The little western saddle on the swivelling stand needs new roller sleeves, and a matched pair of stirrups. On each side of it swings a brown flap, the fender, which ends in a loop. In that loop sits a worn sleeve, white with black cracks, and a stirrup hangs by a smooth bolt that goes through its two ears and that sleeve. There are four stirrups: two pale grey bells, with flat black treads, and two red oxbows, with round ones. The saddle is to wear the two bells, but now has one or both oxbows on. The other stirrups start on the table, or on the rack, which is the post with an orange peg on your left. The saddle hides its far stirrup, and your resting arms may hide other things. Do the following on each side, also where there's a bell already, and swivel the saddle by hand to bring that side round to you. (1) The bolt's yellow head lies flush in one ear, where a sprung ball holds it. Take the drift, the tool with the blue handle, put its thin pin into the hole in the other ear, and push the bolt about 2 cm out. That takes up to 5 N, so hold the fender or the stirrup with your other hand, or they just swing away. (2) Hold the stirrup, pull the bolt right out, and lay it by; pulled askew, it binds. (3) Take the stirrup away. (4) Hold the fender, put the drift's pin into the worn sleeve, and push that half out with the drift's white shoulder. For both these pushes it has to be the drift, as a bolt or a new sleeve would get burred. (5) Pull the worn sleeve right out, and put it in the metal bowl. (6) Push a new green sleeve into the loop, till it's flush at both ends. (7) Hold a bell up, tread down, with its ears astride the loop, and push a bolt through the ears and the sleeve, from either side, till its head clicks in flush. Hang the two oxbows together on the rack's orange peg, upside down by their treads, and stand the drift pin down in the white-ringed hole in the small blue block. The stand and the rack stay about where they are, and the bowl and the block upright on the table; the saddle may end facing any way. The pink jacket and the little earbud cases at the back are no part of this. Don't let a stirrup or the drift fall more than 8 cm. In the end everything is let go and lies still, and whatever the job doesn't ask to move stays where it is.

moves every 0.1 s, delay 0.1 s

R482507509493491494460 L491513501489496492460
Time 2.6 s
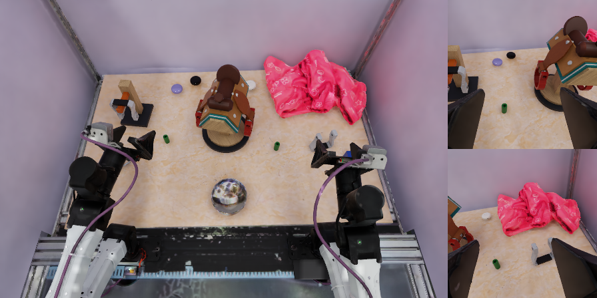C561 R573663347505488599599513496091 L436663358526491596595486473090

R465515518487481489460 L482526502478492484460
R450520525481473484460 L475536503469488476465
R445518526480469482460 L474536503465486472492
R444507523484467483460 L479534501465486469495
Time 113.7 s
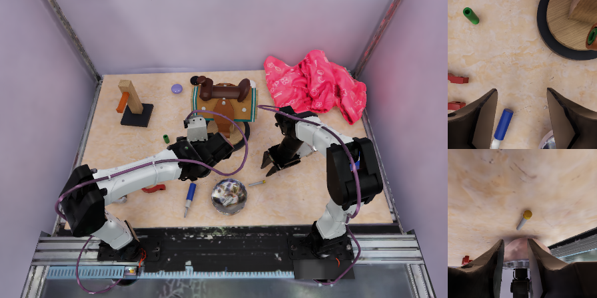C561 R533726353476596487548500412030 L467705359476567570596505528043

L429523458466468489500
L430527455466468485500
L433530452466468482500
L438529452468468478500
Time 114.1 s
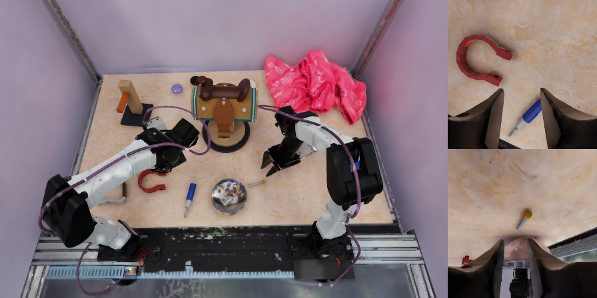C561 R533726353476596487548500412030 L443709352467586540580503560042

L444526454471468475500
L450524457475470472500
L454522459478472470500
L458520462482473467500
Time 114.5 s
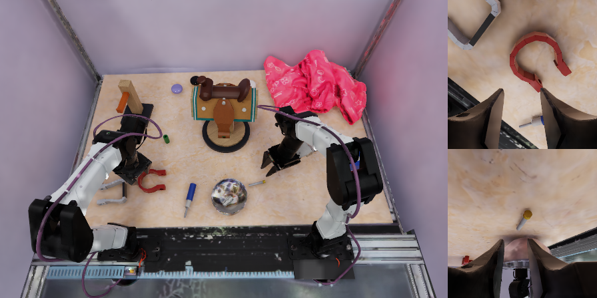C561 R533726353476596487548500412030 L422715343476596513552501585042

L461519465485474466500
L465518467490474464500
L467518470492475463500
L486513479495486471500
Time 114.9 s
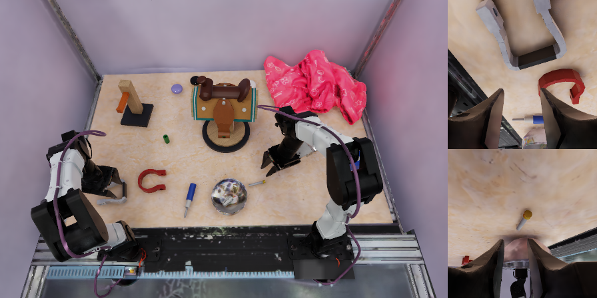C561 R533726353476596487548500412030 L399721332504600498508502600042

L503506490499497479500
L515498502502506487500
L516496503502506490500
L514497502500504491500
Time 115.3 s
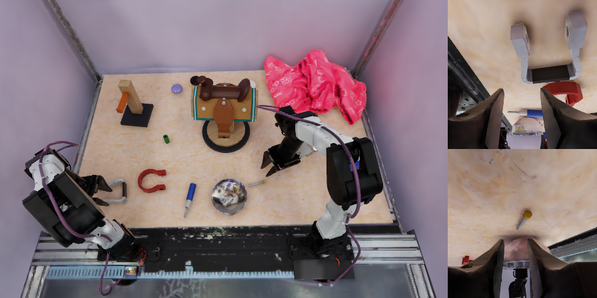C561 R533726353476596487548500412030 L396723330514599498502501600042

L513497501500504492500
L511497501499503493500
L507498500499502495500
L503498501
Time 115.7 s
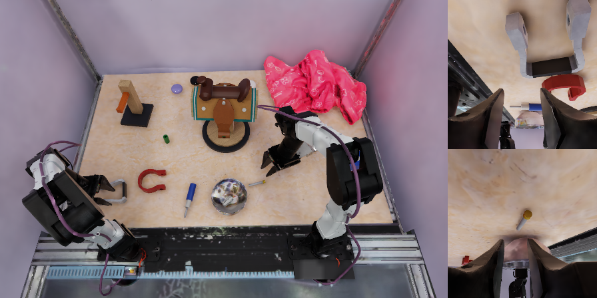C561 R533726353476596487548500412030 L399723330521598498506501600042

hold
hold
hold
hold
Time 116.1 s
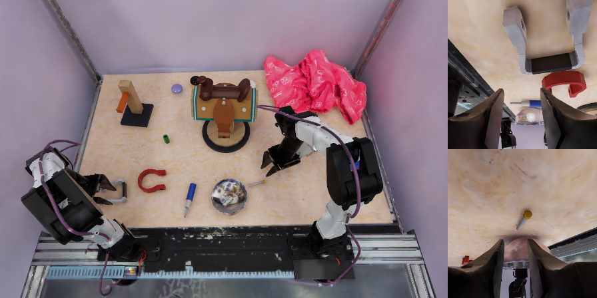C561 R533726353476596487548500412030 L399722330522598498506501600042

hold
R499499490500515500500 L501512500
R498497479500530500500 L503522500500501501500
R499498479500528500500 L503528500
R498495486500520500500 L503529499
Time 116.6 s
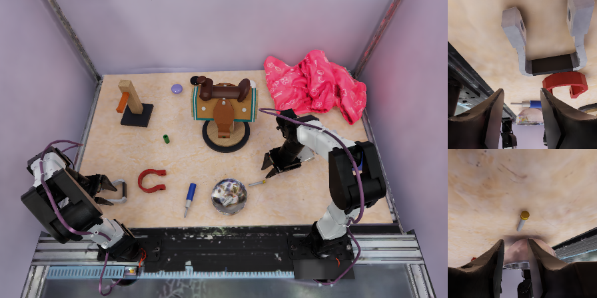C561 R533725348475596491532499405030 L401725330523597497508502600042

R497498498500511501500 L500526501
R498505497498506500500 L498524502
R499505495498504500500 L498523501
R500505494 L499523500
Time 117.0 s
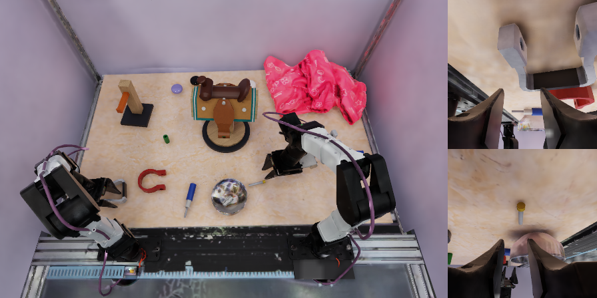C561 R532724350474596495524502403030 L401731330523597497508502600042

R500505493 L499518499
R500503494 L500513499
R500501497 L500509499
L500507498
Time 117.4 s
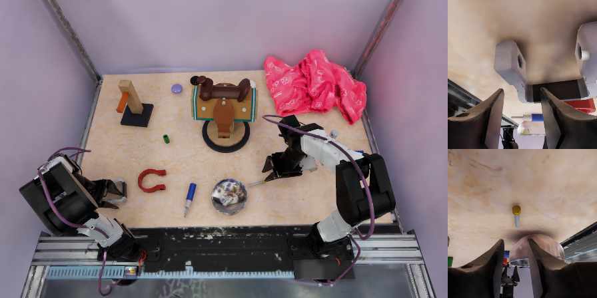C561 R532725348474596493522499403030 L400733331522598497508501600042

L501507497
L502507497
R500498500 L502506497
R500498500 L500503499
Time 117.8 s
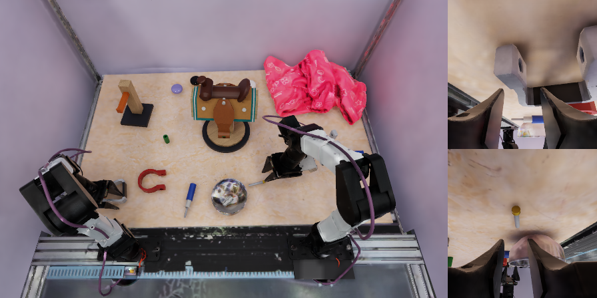C561 R532725348474596493522499403030 L401735330522598497508501600042

hold
hold
hold
hold
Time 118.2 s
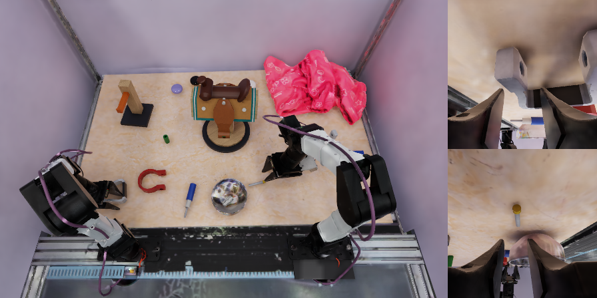C561 R532725348474596494522500403030 L401735330522598498507501600042

hold
R500509499 L500500499499500500460
R500519499500498500500 L500500499499500500460
R500526499 L500501499500500500472
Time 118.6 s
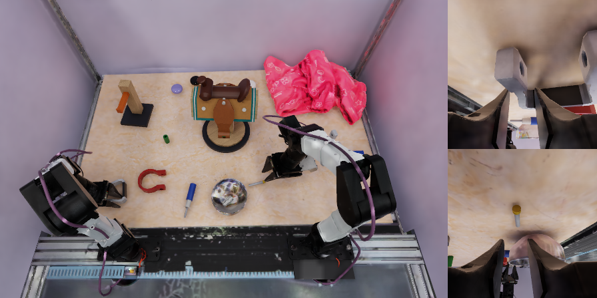C561 R533726348474596494522500403030 L401735330522598498507501600019

R499528502 L500501500500500500491
R499528504 L500501500500500500491
R499528505 L501501499500500500491
R499520504 L501499499
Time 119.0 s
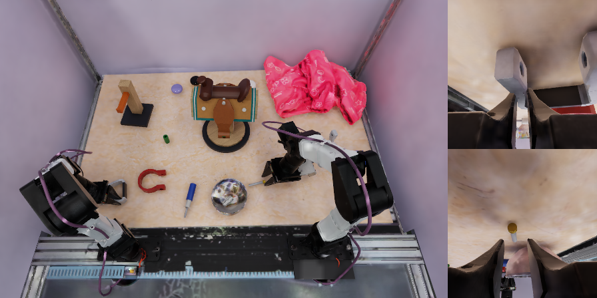C561 R533734347474596493523499403030 L401735330522598498507501600009

R499513504 L501496499
R499507504 L500493499
R499505503 L500490500
R500505501 L499471501
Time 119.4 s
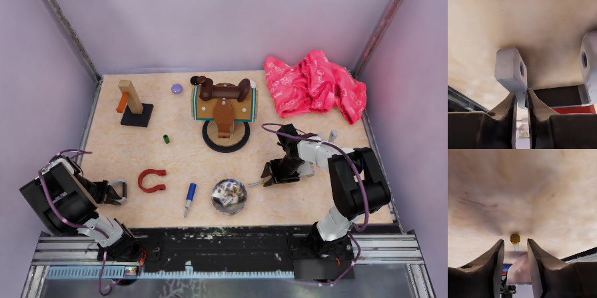C561 R532736348473596495523501403030 L401735330522598498507501600009

R500505500 L499452501
R501505500 L503442504502509506491
R501503500 L509442506503517511491
L521457503503528517491
